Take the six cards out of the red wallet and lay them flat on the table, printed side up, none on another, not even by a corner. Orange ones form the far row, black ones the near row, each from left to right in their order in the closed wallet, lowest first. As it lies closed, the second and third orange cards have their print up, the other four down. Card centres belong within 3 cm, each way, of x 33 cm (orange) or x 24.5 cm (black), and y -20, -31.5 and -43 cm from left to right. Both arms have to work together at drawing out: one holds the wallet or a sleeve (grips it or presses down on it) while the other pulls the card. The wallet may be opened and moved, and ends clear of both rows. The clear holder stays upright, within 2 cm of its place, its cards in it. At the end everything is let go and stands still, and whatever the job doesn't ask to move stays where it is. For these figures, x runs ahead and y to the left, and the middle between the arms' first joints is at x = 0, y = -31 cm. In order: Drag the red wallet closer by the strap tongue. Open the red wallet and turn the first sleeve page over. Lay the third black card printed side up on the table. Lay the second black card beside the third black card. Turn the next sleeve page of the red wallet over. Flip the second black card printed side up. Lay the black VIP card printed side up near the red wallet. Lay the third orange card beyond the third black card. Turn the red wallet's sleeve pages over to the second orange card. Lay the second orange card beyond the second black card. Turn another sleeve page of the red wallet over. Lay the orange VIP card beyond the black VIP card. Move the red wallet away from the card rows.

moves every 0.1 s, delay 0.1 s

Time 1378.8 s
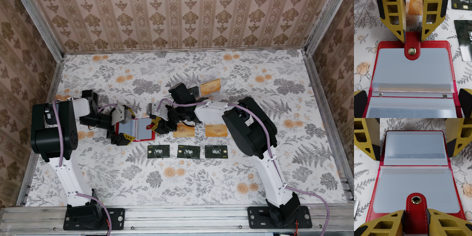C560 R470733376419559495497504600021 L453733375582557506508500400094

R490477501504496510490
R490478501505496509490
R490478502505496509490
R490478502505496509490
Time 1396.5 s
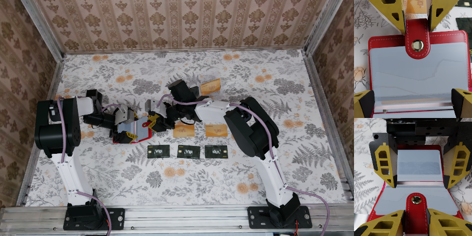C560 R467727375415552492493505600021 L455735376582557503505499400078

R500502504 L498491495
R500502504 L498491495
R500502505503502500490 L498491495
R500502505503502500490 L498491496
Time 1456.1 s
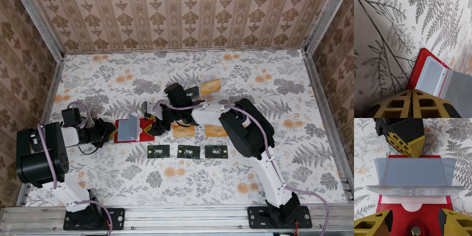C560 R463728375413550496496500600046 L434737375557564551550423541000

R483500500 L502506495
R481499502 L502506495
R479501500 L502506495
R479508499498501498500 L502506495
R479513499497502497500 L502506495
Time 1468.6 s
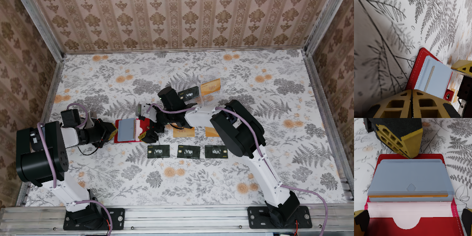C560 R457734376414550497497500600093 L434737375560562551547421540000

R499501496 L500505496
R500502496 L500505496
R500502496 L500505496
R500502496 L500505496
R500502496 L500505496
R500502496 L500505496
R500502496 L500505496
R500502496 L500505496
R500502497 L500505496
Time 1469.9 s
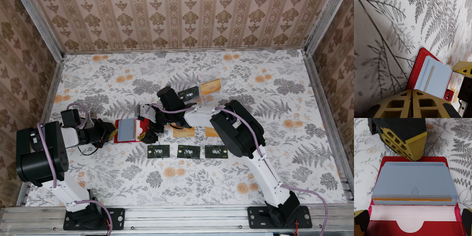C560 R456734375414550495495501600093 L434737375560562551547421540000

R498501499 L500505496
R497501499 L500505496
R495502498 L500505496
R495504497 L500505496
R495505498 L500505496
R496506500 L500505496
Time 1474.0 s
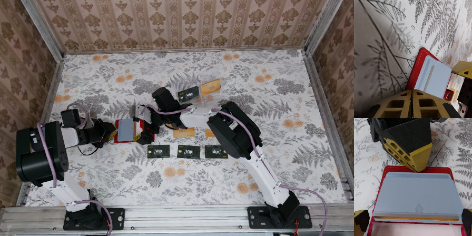C560 R452734374413550494494500600093 L434737375560562551547421540000

R501503503 L500505496
R501500502 L500505496
L500505496
L500505496
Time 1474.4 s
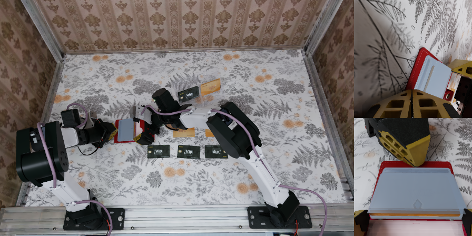C560 R452735375414551496495501600093 L434737375560562551547421540000

L500505496
L500505496
L500505496
L500505496
L500505496
L500505496498500502500
L500505496
L500505496497500502500
L500505496497500502500
L500505496498500502500
L500505496
R499500498 L500505496
R498500497 L500505496497500502500
R498500497 L500505496497500502500
R499500497 L500505496497500502500
R499499497 L500505497
R499499497 L500505497
R499500497 L500505497
R499499497 L500505497
R499499497 L500505497
R499499497 L500505497
R499499497 L500505497
R499499497 L500505497
R499499497 L500505497
R499499498 L499505497
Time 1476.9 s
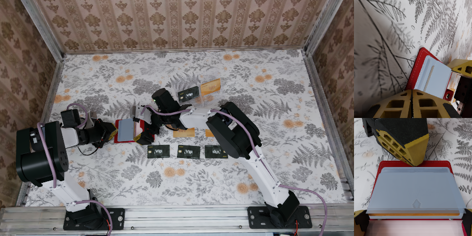C560 R452735375414551496496501600093 L434737375560562551547421539000

R499498499 L500505497
R499497501 L500505497
R499497501 L500505497
R499497501 L500505497
R499497501 L500505497
R499496502 L500505497
R498494502 L500505497
R498494502 L500505497
R498494502 L500505497
R498495502 L500505497
R498494502 L499505497
R498495503 L499505497
R498495502 L500505497
R498495502 L500505497
R498494503 L500505497
R498494502 L500505497
R498495502 L500505497
R498494502 L500505497
R498495503 L500505497
R498495502 L499505497
R498495502 L500505497
R498495502 L500505497
R498495502 L500505497
R498495502 L500505497
R498494503502500502500 L500505497
R497493503 L500505497
R497493503 L500505497
R497493503 L499505497
R497493503 L500505497
R497493503 L500505497
R497493503 L499505497
R498494503 L500505497
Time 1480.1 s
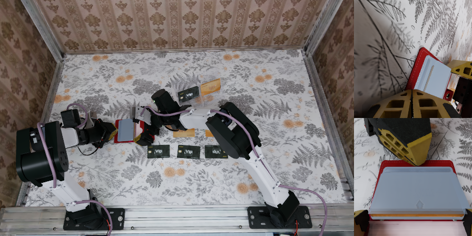C560 R452735374414551496496501600093 L434737375560561551547421539000

R498495502 L500505497
R499497501 L499505497
R500498501 L499505497
R500498501 L500505497
R500498501 L500505497
R500498501 L500505497
R500498501 L499505497
R500498501 L500505497
R500498501 L500505497
L500505497
L500505497
L500505497
L500505497
R500499500500500500495 L500505497
R500499500500500500495 L499505497
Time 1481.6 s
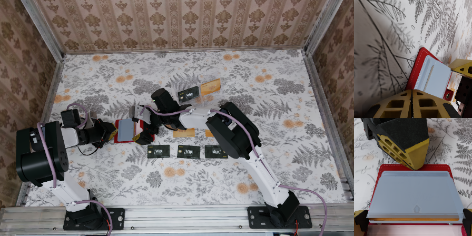C560 R451734375414550496496500600092 L434737375560561551547421539000

R500499500500500500490 L500505497
R500499500500500500490 L500505497
R500499500500500500490 L500505497
R500499500500500500490 L500505497
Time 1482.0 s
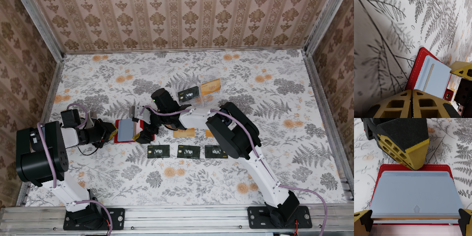C560 R451734375414550496496500600084 L434737375560561551547421539000

R500499500500500500495 L500505497
R500499500500500500495 L499505497
R500499500500500500495 L499505497
R500499500500500500505 L499505497
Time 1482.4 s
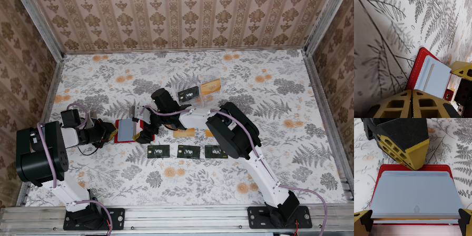C560 R451734375414550496496500600084 L434737375560561551547421539000

L500505497
L500505497
L499505497
L499505497
L499505497
L500505497
L500505497
L499505497
L499505497498500502500
L499505497
L500505497
R503500500500500499500 L500506496498500502504
R506499500500500498500 L500507496498500502500
R509499500500500496500 L500507496497500502500
R511500500500499494500 L500507496497500502500
R513500499500499493500 L500507496497500502500
R515501499500499492500 L500507496497500502500
R517500499500499493500 L499507496497500502500
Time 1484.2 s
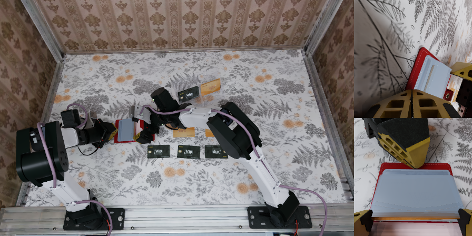C560 R452734375415553496495500600084 L434737375560561551547421539000

R518501500500499494500 L499507496497500502500
R517502500500499495500 L499507496497500502500
R517502501500499495500 L499507496497500503500
R518502501500500495500 L499507497497500503500
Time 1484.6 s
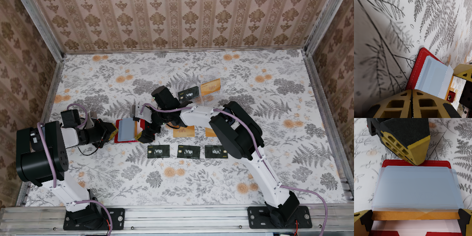C560 R454733374417556496495500600084 L435737375561561551547421539000

R518502501500500495500 L499507497498500503500
R516503501501500496500 L498507497498500503500
R514505500500499497500 L498507497498500503500
R512506499500499497500 L499507496497500503500
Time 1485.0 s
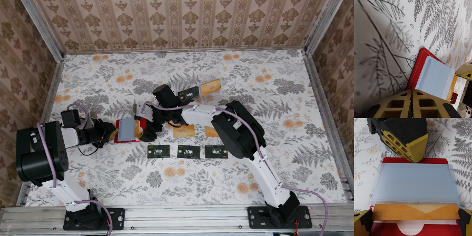C560 R456732375418557496495500600084 L435737375561561551547421539000

R512506499500499497500 L499507496497500503500
R511506498500499497500 L499507496497499503500
R511506498 L498507497497500503500
R511506498 L499507496497500503500
R511506498 L499507496497500503500
R511506498 L498507497498500503500
R510506498 L498507497498500503500
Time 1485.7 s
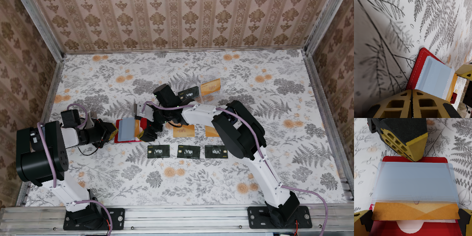C560 R456732375418557496495500600084 L435737375561561551547421539000

R508506499 L498507497498499503500
R506507499 L498507497497499503500
R505507499 L498508496497499503500
R505507499 L498508496497499503500
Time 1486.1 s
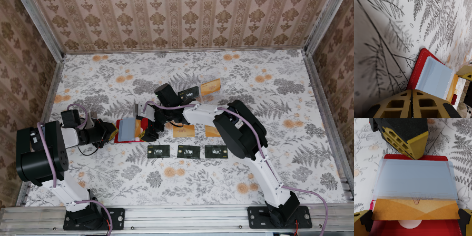C560 R457731375419558496495500600084 L435737375561560551546420539000

R505507499 L498508496497499503500
R505507499 L498508496497499503500
R505507499 L498507496497499503500
R504507499 L498507496497499503500
R503506499 L498508496497499503500
R503506499 L498508496497499503500
R503506499 L498508496497499504500
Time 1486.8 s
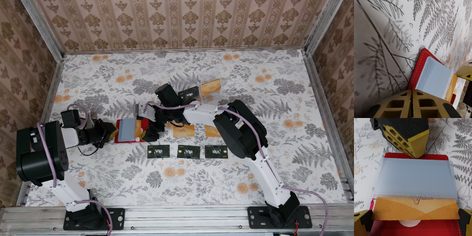C560 R458732375419558496494500600084 L435737375561560551546420539000

R503506499 L498508496497499504500
R502506500 L498508496497499503500
R502505500 L498507496497499503500
R502505500 L498507496497499503500
R502505500 L498507496497499503500
R502505500 L498508496497499503500
R502505500 L498508496497499503500
R502505500 L498508496497499504500
R502505500 L498508496497499504500
R502505500 L498508496497499503500
R502505500 L498507496497499503500
R502505500 L498507496497499503500
R501504500 L498507496496499503500
R501504500 L498508496496499503500
R501504500 L498507497497499503500
R501504500 L498507497497499504500
R501504500 L498507497497499504500
R501504500 L498507497497499503500
R501504500 L498507497497499503500
R505502500 L498507497497499503500
R509501500 L498507497497499503500
R513500501 L498507496497499503500
R516497501 L498507496496499503500
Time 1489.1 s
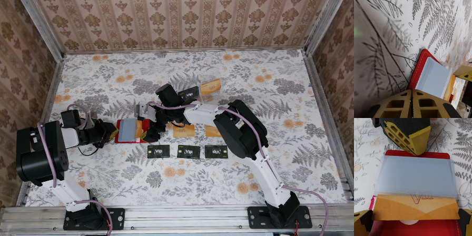C560 R459732374419559495494500600084 L435737375561560551546420538000

R516495502 L498507497497499504500
R514494500 L497507497497499504500
R510491499 L497507497497499504500
R507490497 L498507497497499503500
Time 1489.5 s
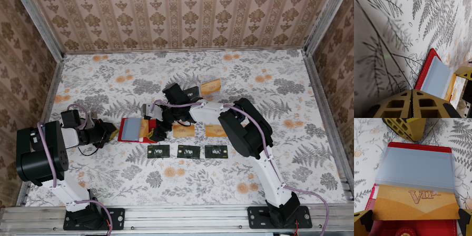C560 R465733376420560496495500600084 L435737375561560551546420538000

R504489497 L498507497497499503500
R502485496 L498507497497499504500
R502481495 L498507497497499504500
R500481495500500503500 L498507497497499503500
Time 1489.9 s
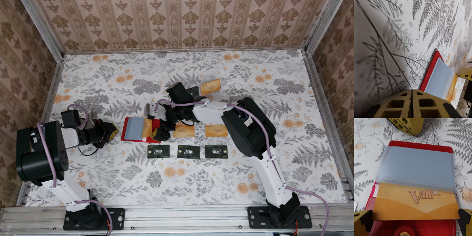C560 R469733376421561496495500600084 L435737375561560551546420538000

R496482495500500504500 L498507497497499503500
R493483496500499504500 L498507497497499503500
R491484497500499505500 L498507497497499503500
R491484497500499505500 L497507497497499504500
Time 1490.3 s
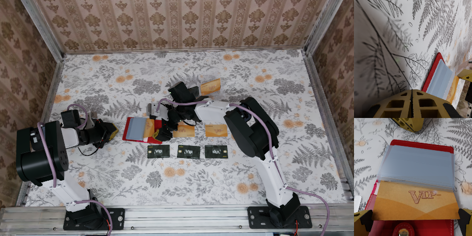C560 R471732375422562496495500600084 L435737375561560551546420538000

R490483497500499505500 L497507497497499504500
R490483497500499505500 L498507497497499503500
R490483497500499505500 L498507497497499503500
R490483497500499505500 L498507497497499503500
R490483497501499505500 L498507497497499504500
R490483497501499505500 L498507497497499504500
R491484498500499505500 L498507497497499503500
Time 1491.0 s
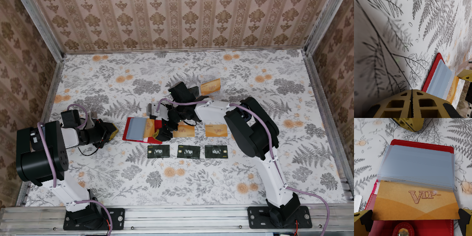C560 R471732375422562496495500600084 L435737375561560551546420538000

R492486499500500505500 L498507497497499503500
R492487498500500505500 L498507497497499503500
R491487498500499505500 L498507496497499503500
R491487498500499505500 L498507497497499504500
R492487498500499505500 L497508496496499504500
R491487498500499505500 L497507497497499504500
R491487498500499505500 L498507497497499503500
R491487497500499505500 L498507497497499503500
R491487498500499505500 L498507497497499503500
R491487497500499505500 L498507497497499504500
R491487498500499505500 L498500497497499504500
R491487498500499505500 L497493497497499503500
R491487498500499505500 L497486497497499503500
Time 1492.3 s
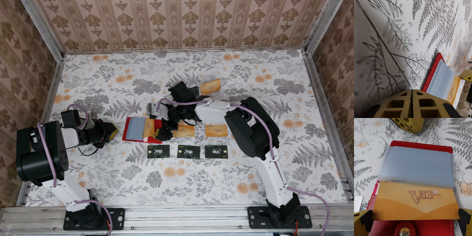C560 R471732375422562496495500600084 L435737375561560551546420538000

R491487498500499505500 L498479498497499504500
R491487498500499505500 L500477502497503507500
R492487499500499505500 L503475508498508511500
R493488500501500504500 L507474514500514515500
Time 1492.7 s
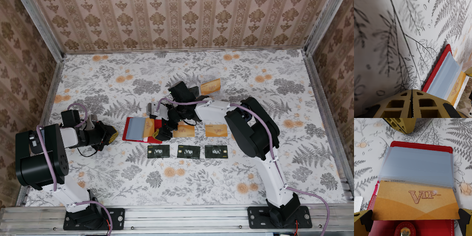C560 R471731375422562496496501600084 L435737372560566545547425546000

R493489500501500504500 L509476514500518518500
R494490501501499504500 L509480511498520519500
R494491501502499503500 L509485508495520519500
R494492501502499503500 L508490505493520520500
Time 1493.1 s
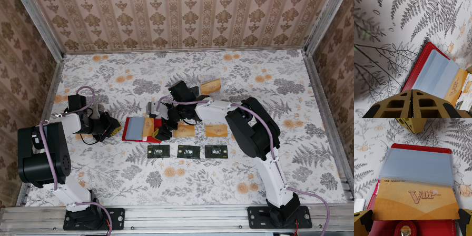C560 R470730375421561496496501600084 L439732376556576533565435540000

R494492501502499503500 L508491503493520520500
R494492501502499503500 L506493502495516516500
R494492501502499503500 L503495502498511511500
R494492501502499503500 L500499501500506507500
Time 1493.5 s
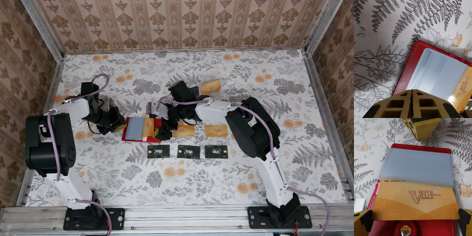C560 R470730375421561496496502600084 L443733377548586517580449532000

R494492501502499503500 L499499504502504505500
R494492501502499503500 L501497507504503503500
R494493501502499503500 L501495508505503502500
R495493501501500503500 L502494509505503502500
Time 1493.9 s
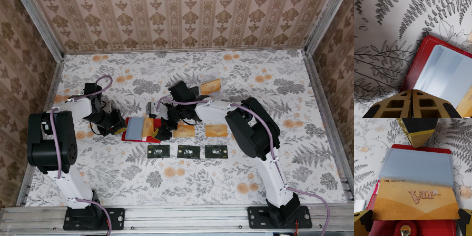C560 R470730375421561496495501600084 L443735375545588512582453532000

R497495502 L501494509505503502500
R498496502 L501495508505503502500
R499497502 L501495509506503502500
R499498501 L501497509506503501500
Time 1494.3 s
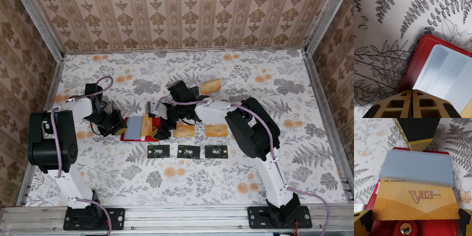C560 R469729375420559496495501600084 L443736375545589511583454533000

L501499509506503501500
R500498501 L502501510506503501500
L502504509506503501500
L502506509505503501500
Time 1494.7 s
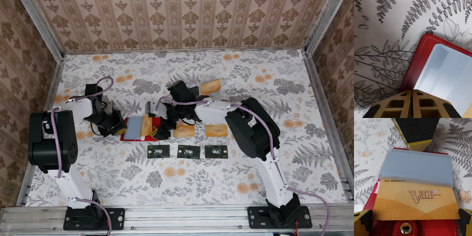C560 R469729375420559496496501600084 L443737375545589512583454532000

L502509509505503501500
L502508509505503501500
L502508509505503501500
L502508509505503501500
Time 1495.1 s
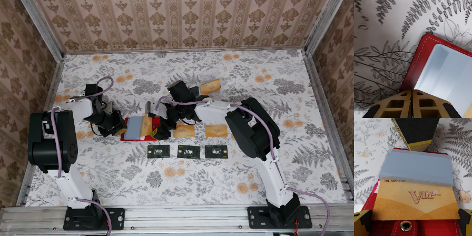C560 R469729375420559496496501600084 L443737375545588512583454532000

L502508509505503501500
L502508509505503501500
L502508509505503501500
L502508509505503501500
L502508509505503501500
L502508509505503501500
L502508508505503501500
L502507509505503501500
L501508508505503501500
L502507508505503501500
R500500500501501500500 L502507508505503502500
R501501500501503500500 L502507508504503502500
R502501499501504500500 L501507508504503502500
R502501499501506500500 L501507508504503502500
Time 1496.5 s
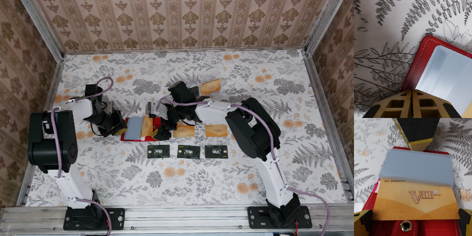C560 R470729375420559497497501600084 L443737375545588513582453532000

R502501500501507500500 L501507508504503502500
R502501501501507500500 L501507508504503502500
R502500502501507500500 L501507507504503502500
R502500503501508500500 L501506508504503502500
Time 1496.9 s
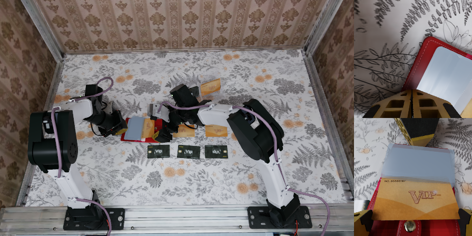C560 R471730373420560500501500600084 L443737375546588513582453532000

R503500503500508500500 L501506507504503502500
R503500504500508500500 L501506507504503502500
R501500505501507500500 L501506507504502502500
R500501505501505500500 L501506507504503502500
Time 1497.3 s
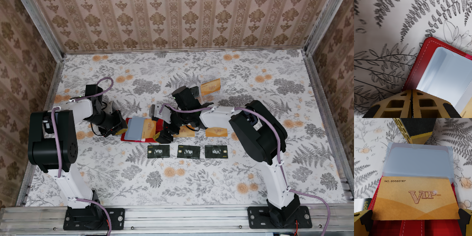C560 R473730372420559504505501600084 L443737375546588513582453532000

R498501505501504500500 L501506507504503502500
R498500506501504500500 L501506507504503502500
R498500506501503500500 L501506507504503502500
R498500506501503500500 L501506507504502502500
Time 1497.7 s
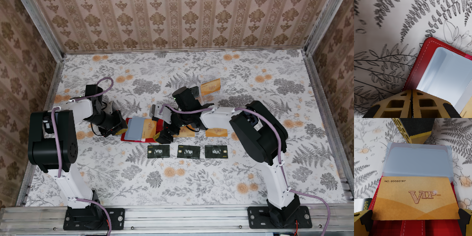C560 R473730372420559505506501600084 L443737375546588513582453532000

R498500506501503500500 L501506507504502502500
R498500506501503500500 L501506507504503502500
R498501505501503500500 L501506507504503502500
R499501506501503500500 L501506507504502502500
R499501505501503500500 L501506507504502502500
R499501505502503500500 L501506507504503502500
R499501505502503500500 L501506507504503502500
R499501505501503500500 L501506507504502502500
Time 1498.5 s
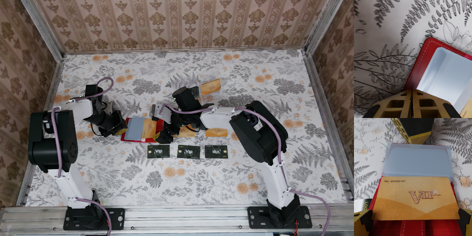C560 R473730372420559505507501600084 L443737375546588513582453531000

R499500505501503500500 L501505507504502502500
R499500505 L501505507504503502500
R499496504 L501506507504503502500
R500491503 L501506507504502502500
R500484501502506500500 L500506507504503502500
R501478499502510500500 L500505507504503502500
